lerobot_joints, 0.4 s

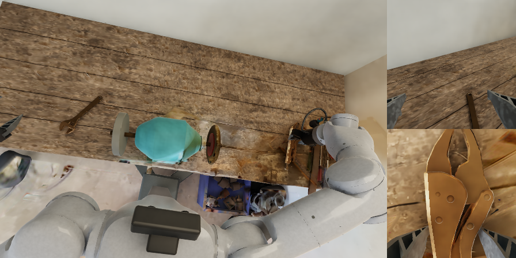R joints 31 -45 -102 -63 127 44 28, 380 -544 26, 0 0 -100, -16 -99 0, 46. L joints 156 -47 -159 -92 -58 2 -71, 249 499 195, 83 -48 -28, -50 -87 1, 83. Camera 146 28 848, 23 -12 -97, 16 -97 16
{"right_j1.pos": 31.2, "right_j2.pos": -44.9, "right_j3.pos": -101.5, "right_j4.pos": -63.2, "right_j5.pos": 127.4, "right_j6.pos": 43.5, "right_j7.pos": 28.5, "right_grip.pos": 56, "left_j1.pos": 155.8, "left_j2.pos": -46.6, "left_j3.pos": -159.1, "left_j4.pos": -91.5, "left_j5.pos": -57.5, "left_j6.pos": 2.4, "left_j7.pos": -71.5, "left_grip.pos": 100}

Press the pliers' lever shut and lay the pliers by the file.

{"right_j1.pos": 28.7, "right_j2.pos": -46.8, "right_j3.pos": -103.6, "right_j4.pos": -62.4, "right_j5.pos": 130.2, "right_j6.pos": 41.3, "right_j7.pos": 29.8, "right_grip.pos": 2, "left_j1.pos": 155.8, "left_j2.pos": -46.6, "left_j3.pos": -159.1, "left_j4.pos": -91.5, "left_j5.pos": -57.5, "left_j6.pos": 2.4, "left_j7.pos": -71.5, "left_grip.pos": 100}
